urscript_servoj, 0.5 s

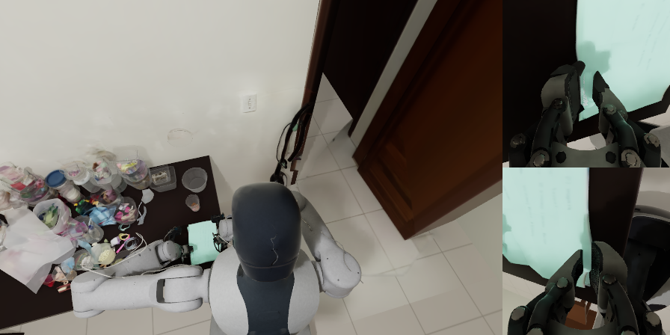R joints -2 -103 -35 -78 82 39 -1, 262 185 23, 2 34 -94, 15 -93 -33, 8. L joints 68 -2 -23 -117 -19 15 -16, 236 335 23, 24 -28 -93, 16 -93 32, 8. Camera -110 32 1349, 52 -3 -85, -8 -100 -1
servoj([-0.0386, -1.7970, -0.6073, -1.3563, 1.4283, 0.6784, -0.0160]) # right
rq_move(238) # right
servoj([1.1901, -0.0274, -0.3967, -2.0372, -0.3287, 0.2596, -0.2726]) # left
rq_move(238) # left

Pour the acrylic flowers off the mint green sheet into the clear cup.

servoj([-0.0382, -1.8061, -0.6073, -1.3462, 1.4326, 0.6852, -0.0083]) # right
rq_move(204) # right
servoj([1.1899, -0.0304, -0.4007, -2.0362, -0.3296, 0.2636, -0.2753]) # left
rq_move(204) # left
